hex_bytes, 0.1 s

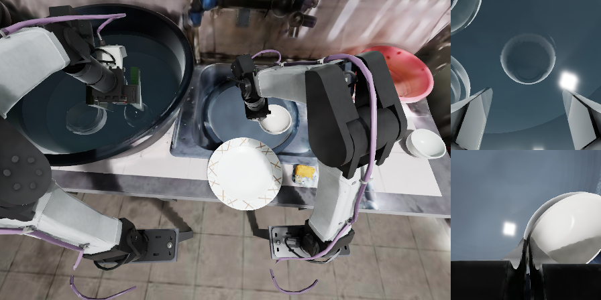R 134 567 369, 28 88 38, 95 -30 1, 2. L -293 458 335, 2 94 34, 100 -2 1, 87. Camera 752, 1 92 39, 100 -2 0

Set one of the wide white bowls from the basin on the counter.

7D487E7807EF7F880FFFF800800800800800800000
